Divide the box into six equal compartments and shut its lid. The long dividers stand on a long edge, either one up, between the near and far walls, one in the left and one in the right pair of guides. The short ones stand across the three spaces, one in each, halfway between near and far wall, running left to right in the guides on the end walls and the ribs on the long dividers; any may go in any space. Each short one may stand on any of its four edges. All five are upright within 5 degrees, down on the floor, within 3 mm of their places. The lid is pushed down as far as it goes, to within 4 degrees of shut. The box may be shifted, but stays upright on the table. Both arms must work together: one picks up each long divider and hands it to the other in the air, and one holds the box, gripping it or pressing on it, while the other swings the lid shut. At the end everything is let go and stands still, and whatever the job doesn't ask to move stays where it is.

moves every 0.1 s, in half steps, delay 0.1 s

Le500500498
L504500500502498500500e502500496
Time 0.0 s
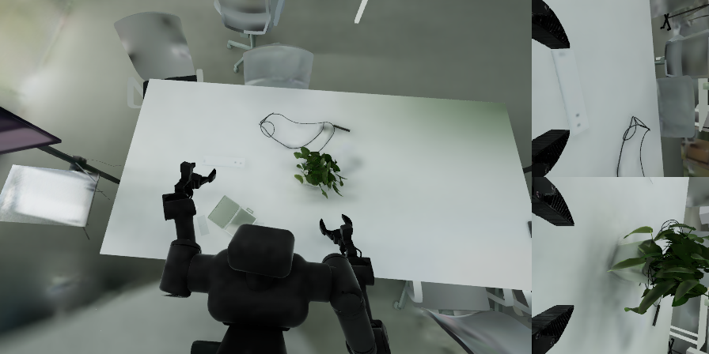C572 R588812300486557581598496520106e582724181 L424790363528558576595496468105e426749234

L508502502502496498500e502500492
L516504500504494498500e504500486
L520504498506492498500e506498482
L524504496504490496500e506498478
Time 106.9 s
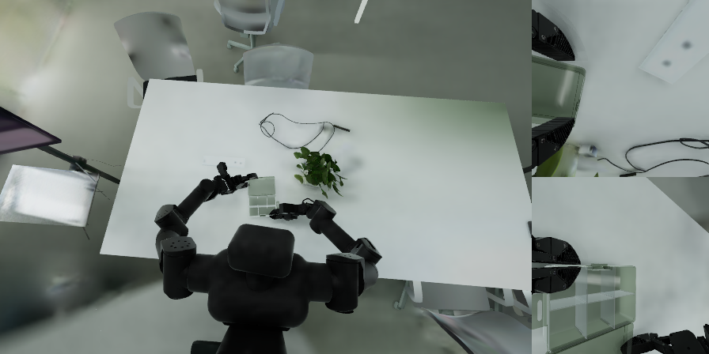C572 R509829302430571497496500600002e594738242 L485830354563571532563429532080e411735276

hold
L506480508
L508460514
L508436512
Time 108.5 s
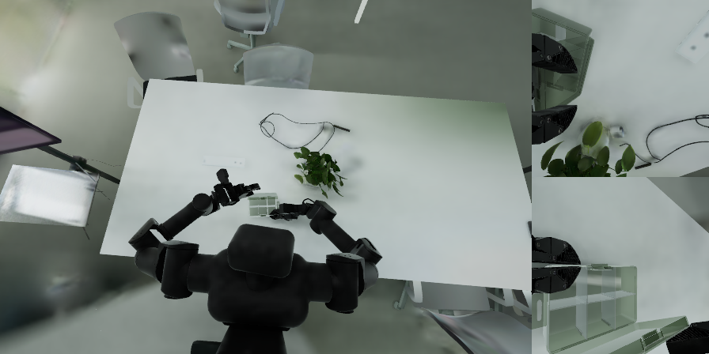C572 R510829302430571497496500600002e594738242 L489800330556578529569437535041e392731256

L507536428494502508478
L507536442494502508478
L505534452494500506487
R498500500500500500514 L505518472496500502494
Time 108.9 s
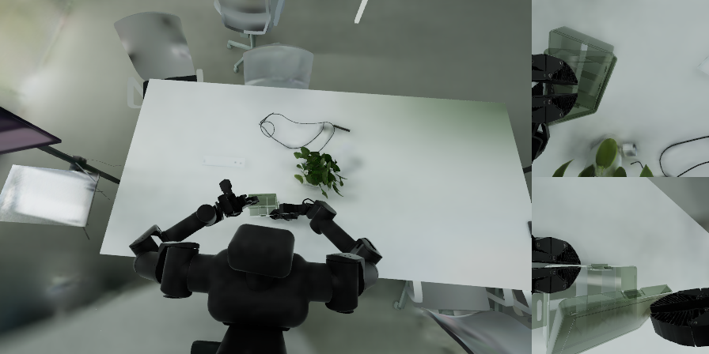C572 R510829302430571497496500600002e594738242 L490807317551582526574443537008e392732251

R498498500500500500514 L502508488
R514484502500500500511
R530470503500500500505
R552468509
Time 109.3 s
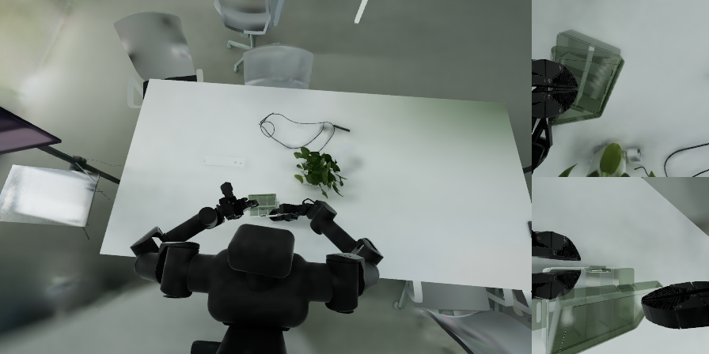C572 R511828301429571496495501600014e596737242 L491809315550583525574444537002e392733250

R560470511
R550506513
R534540513
R512550510
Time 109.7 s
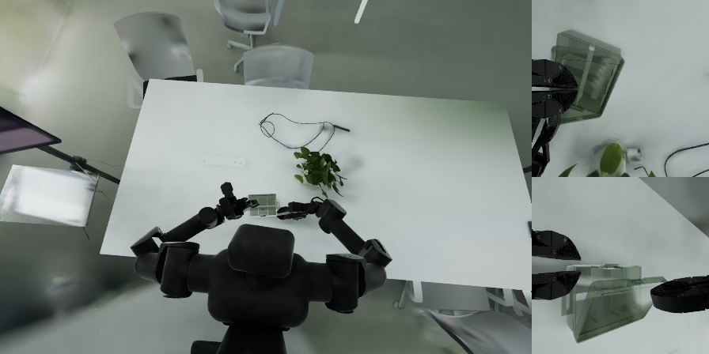C572 R520826302429571497495500600015e600734241 L491809315550583525574444537002e393733250

R496544508
R488522506
R492508504
R496500506 L506514488500500504496
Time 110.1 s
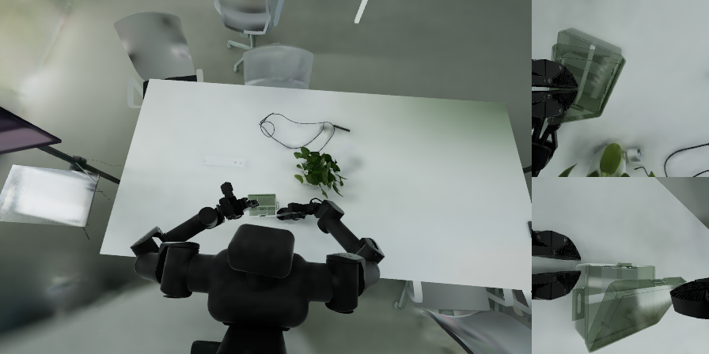C572 R520833302430571496496501600015e596737243 L491809315550583525574444537002e393733250

R498500506 L512528478498500506500
R500500506 L517534468494500506500
R500500506 L513538470494500506500
R500500506 L511536474
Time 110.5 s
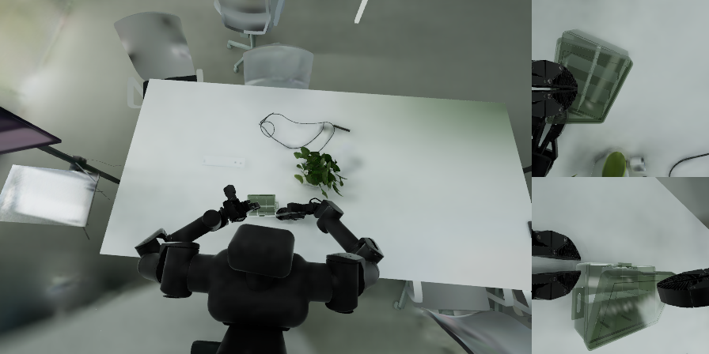C572 R519833303430571496495501600015e595737243 L493814311547585524576448538000e396736249

R500500504 L508538478498500504500e520516484
L506530484e518514486
R498498502 L504522488
L500516494
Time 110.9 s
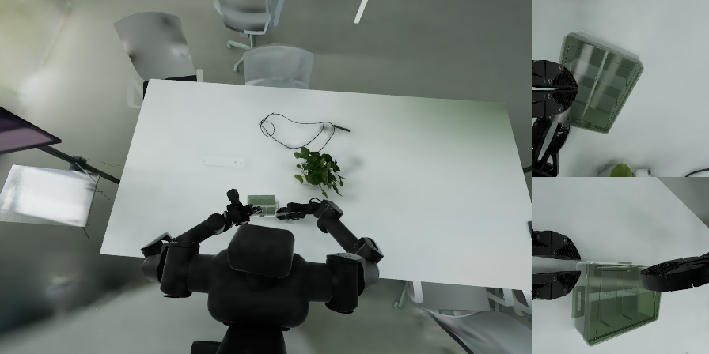C572 R519833303430571497496500600015e595737243 L494820308545586523577450539000e399738247

L500512492
L502510492
L502512494
L502508496
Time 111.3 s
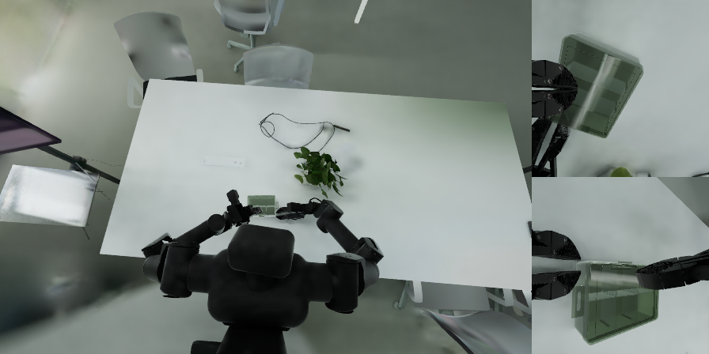C572 R519833303430571497496500600015e595737243 L494823307544587523577450539000e400739246

L502502496
L500502496
L500502496
L500502496
L500502496
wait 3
R514476496500500500508 L496468496498500500514
R530450491500500500508 L492432494498500500512
R538434483500500500524 L486404500502498500535
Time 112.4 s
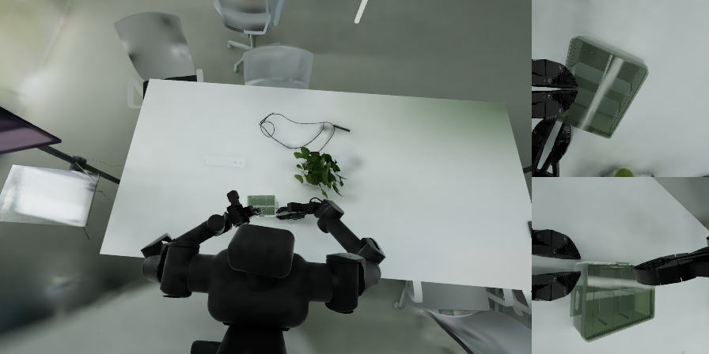C572 R520830303430571497496500600019e598735242 L494819306544587521578451539005e398738246

R534426477500500500521 L480398498502498498529
R522440478500500500523 L484418496502500498532
R516458482500500500514 L486440500502500500520
R508482488498500500508 L494468500502500500511
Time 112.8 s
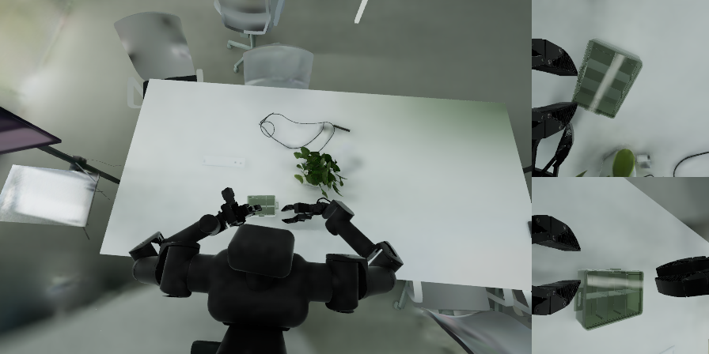C572 R526817299429571497496500600045e607728237 L490802304544587522578451539042e392733245

R506496496 L498488504e500500492
L498496504e504504492
L500496504
L500496506
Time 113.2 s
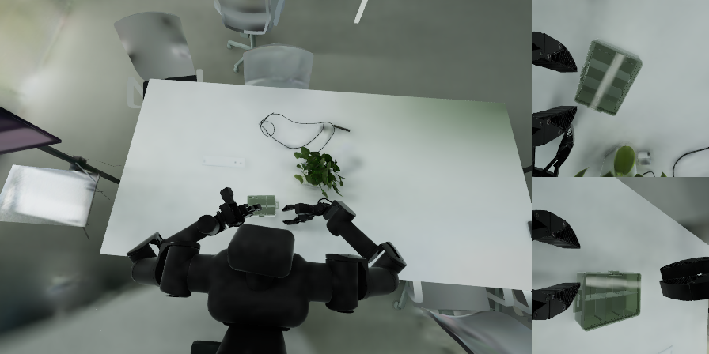C572 R526815299429571497496500600050e609726236 L490800304544587522578450539049e391732244

L500496504
L500498504
hold
hold
hold
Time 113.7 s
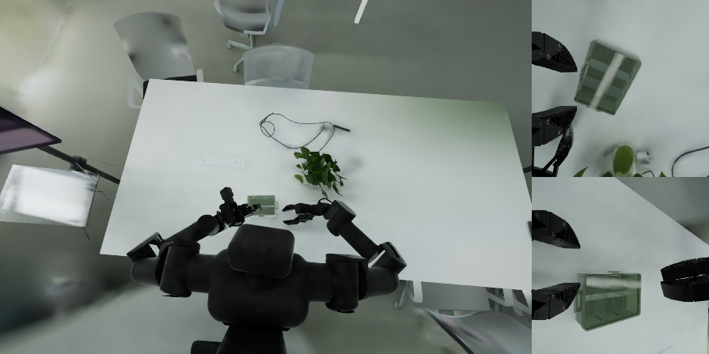C572 R526815298429571497496500600050e609726236 L490800304544587523578450539049e391732244

hold
hold
hold
hold
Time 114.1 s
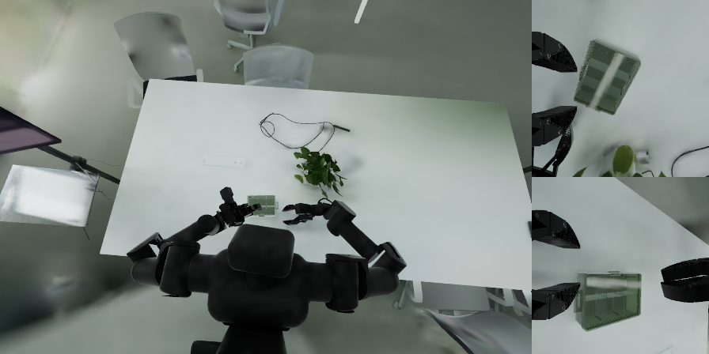C572 R526815298429571497496500600050e609726236 L490800305544587523578450539049e391732244

hold
hold
hold
hold
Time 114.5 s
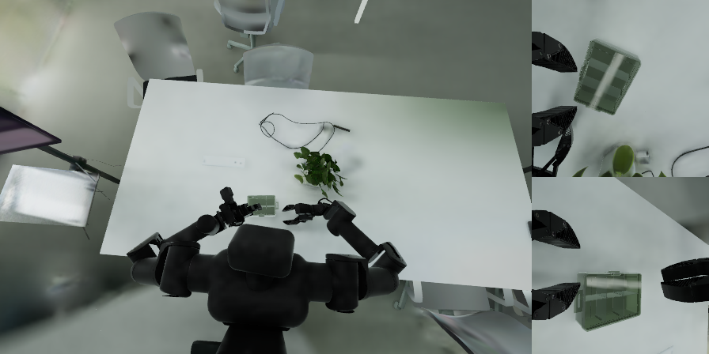C572 R526815298429571497496501600050e609726236 L490800305544587523578450539049e391732244

hold
hold
hold
hold
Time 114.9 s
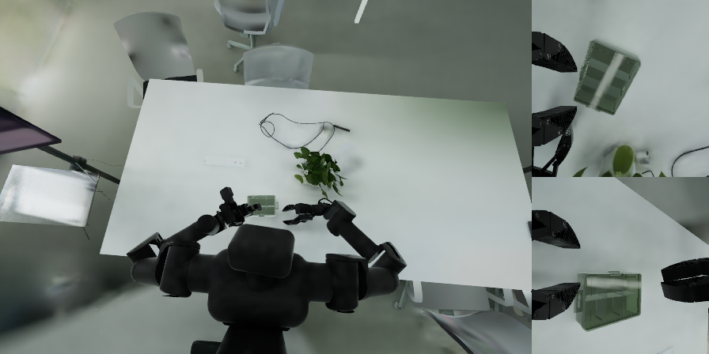C572 R526815298429571497496501600050e609726236 L490800305544587523578450539049e391732244

done
